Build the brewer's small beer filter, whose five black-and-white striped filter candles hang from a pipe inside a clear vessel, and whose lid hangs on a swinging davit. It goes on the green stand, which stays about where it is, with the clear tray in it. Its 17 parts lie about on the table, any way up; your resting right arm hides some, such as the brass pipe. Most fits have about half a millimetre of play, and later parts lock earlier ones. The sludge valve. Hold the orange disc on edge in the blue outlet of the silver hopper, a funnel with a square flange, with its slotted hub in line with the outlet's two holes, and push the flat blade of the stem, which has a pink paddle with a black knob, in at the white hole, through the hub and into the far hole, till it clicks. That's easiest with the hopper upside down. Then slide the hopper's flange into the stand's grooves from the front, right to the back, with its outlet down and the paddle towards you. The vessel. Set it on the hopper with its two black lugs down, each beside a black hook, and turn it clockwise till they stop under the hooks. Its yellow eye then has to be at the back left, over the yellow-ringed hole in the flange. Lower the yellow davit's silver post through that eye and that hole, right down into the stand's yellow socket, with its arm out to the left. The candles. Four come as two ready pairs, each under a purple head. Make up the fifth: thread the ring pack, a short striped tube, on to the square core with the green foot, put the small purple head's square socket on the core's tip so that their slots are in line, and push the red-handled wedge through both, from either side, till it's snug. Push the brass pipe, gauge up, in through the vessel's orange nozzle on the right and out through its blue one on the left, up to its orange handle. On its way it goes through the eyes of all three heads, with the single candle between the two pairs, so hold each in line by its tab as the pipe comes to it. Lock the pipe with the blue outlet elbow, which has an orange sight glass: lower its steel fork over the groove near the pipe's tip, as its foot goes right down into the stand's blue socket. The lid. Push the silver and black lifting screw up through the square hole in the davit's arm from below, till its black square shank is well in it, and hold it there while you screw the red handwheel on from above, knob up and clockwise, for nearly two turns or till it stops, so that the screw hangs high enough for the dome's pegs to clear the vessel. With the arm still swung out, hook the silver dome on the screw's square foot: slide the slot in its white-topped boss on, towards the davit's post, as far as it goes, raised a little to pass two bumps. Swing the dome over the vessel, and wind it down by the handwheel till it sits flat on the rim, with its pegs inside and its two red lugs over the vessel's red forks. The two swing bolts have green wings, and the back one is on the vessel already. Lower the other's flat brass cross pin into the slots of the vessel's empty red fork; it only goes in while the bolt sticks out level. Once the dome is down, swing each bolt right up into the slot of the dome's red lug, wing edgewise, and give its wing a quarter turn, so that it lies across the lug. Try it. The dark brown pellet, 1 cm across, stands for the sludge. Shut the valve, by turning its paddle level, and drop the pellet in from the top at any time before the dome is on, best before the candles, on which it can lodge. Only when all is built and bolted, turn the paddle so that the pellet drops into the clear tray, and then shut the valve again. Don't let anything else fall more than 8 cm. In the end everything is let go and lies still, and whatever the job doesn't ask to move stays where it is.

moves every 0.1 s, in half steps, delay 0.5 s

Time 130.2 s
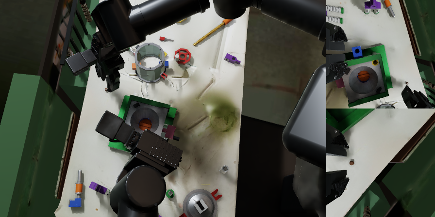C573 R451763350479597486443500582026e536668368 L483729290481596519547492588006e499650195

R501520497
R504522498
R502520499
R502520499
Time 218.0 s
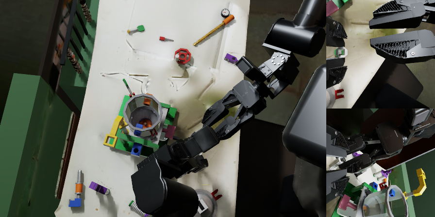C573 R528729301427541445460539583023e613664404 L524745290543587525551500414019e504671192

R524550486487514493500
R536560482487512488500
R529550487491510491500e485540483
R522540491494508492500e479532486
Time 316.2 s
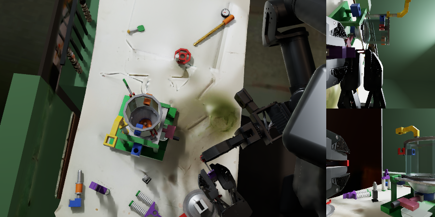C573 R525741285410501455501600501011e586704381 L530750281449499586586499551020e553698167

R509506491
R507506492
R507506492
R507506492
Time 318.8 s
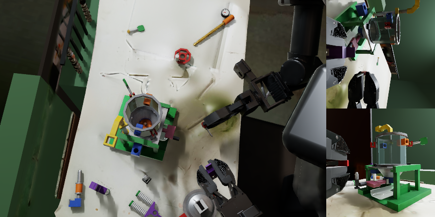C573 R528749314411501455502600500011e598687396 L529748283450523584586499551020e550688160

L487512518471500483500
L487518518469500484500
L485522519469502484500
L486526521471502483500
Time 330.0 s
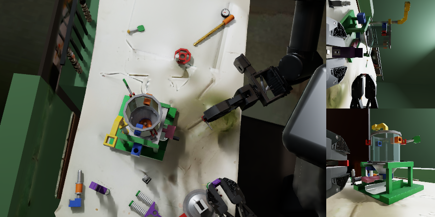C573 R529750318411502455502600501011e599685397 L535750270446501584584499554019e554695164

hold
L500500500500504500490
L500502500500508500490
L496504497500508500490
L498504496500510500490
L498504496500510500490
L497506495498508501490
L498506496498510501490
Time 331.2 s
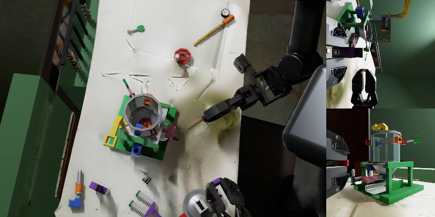C573 R529750318411502455502600501011e599685397 L535751271454499589589498546019e553695164

L496514497
L500508500
hold
hold
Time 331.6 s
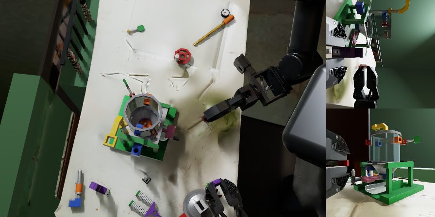C573 R529750318411502455502600501011e599685397 L536751271460499592592498539019e551694164

hold
L502504499
L502506499
L502506499
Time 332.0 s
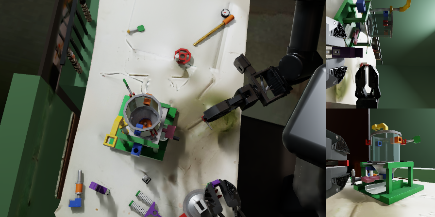C573 R529750318411502455502600501011e599685397 L535753270462499592592499538019e551695165

L503506501
L503508501
L501508502
L500510500
L500510500
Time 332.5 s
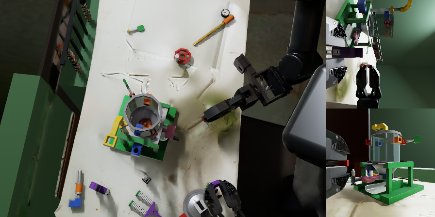C573 R529750318411502455502600501011e599685397 L535753270462499592592499538019e551695165

L501512502
L501514502
L501512502
L500506500
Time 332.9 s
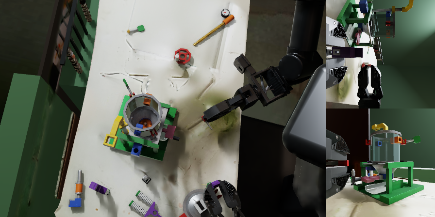C573 R529750318411502455502600501011e599685397 L535755270462499592592499538019e551696166

hold
hold
hold
R489506488502498499490 L499500507500496500490
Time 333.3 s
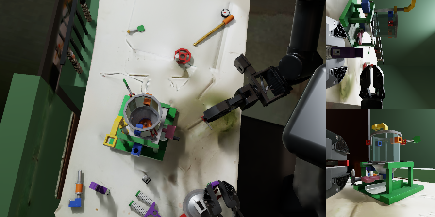C573 R529750318411502455502600501011e599685397 L535757270462499592592499538019e551698168

R481512476 L496500513500492500490
R477510472500496500490 L495500516500492500490
R477512473 L493500517498492501490
R476514474499496503490 L493500517498492501490
R476514474 L495500516500492500490
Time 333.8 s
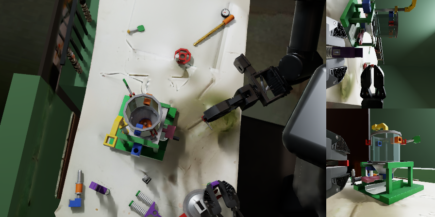C573 R528751317411502455502600501011e599686397 L535758270461499592592498539019e551699168

R475514477501496502490 L495500516500492500490
R476512474 L496500518500492500490
R476514474500496500490 L494500519500492500490
R476514474 L493500517500492500490
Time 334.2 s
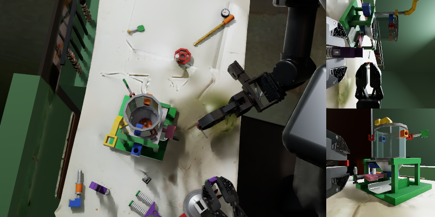C573 R524753311412503453502600501011e595689394 L534758273456500590590499544019e552700169

R481512476500498500490 L495500516500490500490
R486508473498498501490 L495500516500490500490
R493506486 L499500512
R501504488 L496500511500496500490
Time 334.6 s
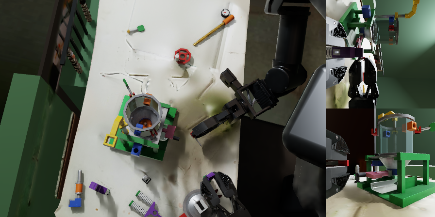C573 R520756305413502450502600501011e590694391 L532758276450500587587499550019e554702170

R506506486 L495500512500494500490
R507504487 L496500511
R509504491 L496500511498496501490
R509504491 L496500511498494501490
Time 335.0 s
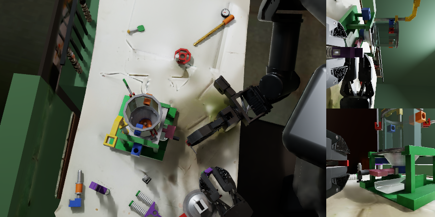C573 R516758300414501449501600500011e587697388 L531758279445500583583498555019e555704172

R512504487 L496500511500494500490
R512502489 L498500505
R512502489
R512502487
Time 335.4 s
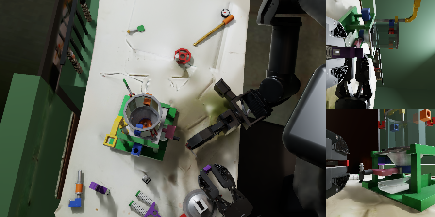C573 R517758298414501449501600500011e587698386 L530758281442499582582498558019e555705173

R511502490
R506502495
R505500497
R504500498
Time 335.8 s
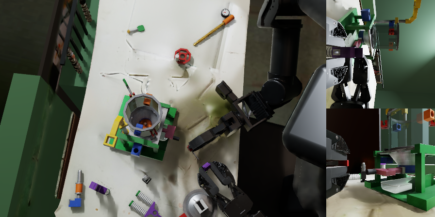C573 R518758296414501449501600500011e587700385 L530758283440500580580498560019e556706174

R504500498
R504502498
R504502498
R504502498
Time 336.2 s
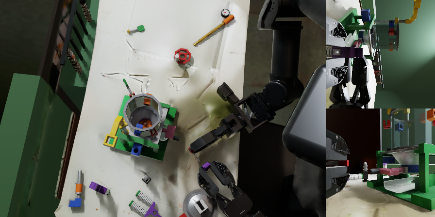C573 R519759295414501449501600500011e587700385 L529758283440500580580498560019e556706174

R504502498
R504502498
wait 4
R504500495
R507498492
R507498492
R505498493
R505498493
R505498493
R503498496
hold
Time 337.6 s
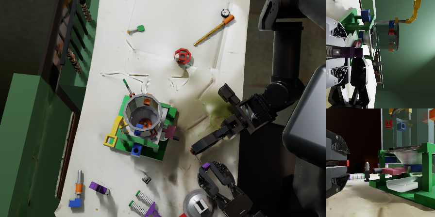C573 R520759294414501449501600500011e587701384 L529758283440500580580498560019e556706174

hold
hold
R502500499
R503500496
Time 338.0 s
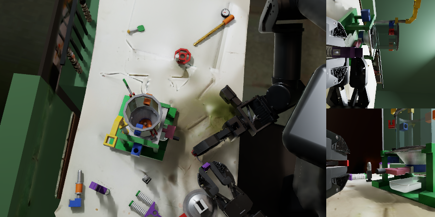C573 R521759292414501449501600500011e587701384 L529758283440500580580498560019e556706174

R504500495
R504500495
R504500495
R504498494
R505498493
R505500493
R505500493
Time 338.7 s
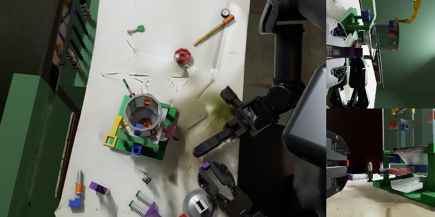C573 R522758292414501449501600500011e587702383 L529758283440500580580498560019e556706174

R506500495
R506500495
R505500493
R507500492
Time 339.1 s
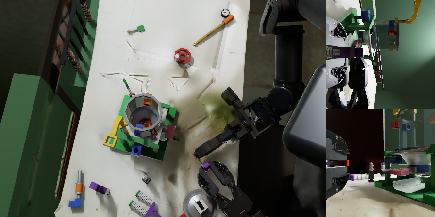C573 R523758291414501449501600500011e588702383 L529758283440500580580498560019e556706174

R507500492
R507500492
R508500489
R508500489
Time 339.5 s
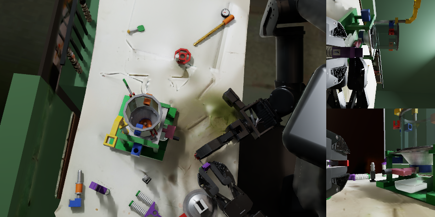C573 R523758290414501449501600500011e588703382 L529758283440500580580498560019e556706174

R507500492
R505500493
R507500492
R508498489
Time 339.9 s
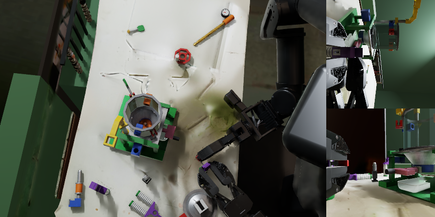C573 R524758288414501449501600500011e588704381 L529758283440500580580498560019e556706174

R508498489
R508500489
R507500492
R500500500500500500490
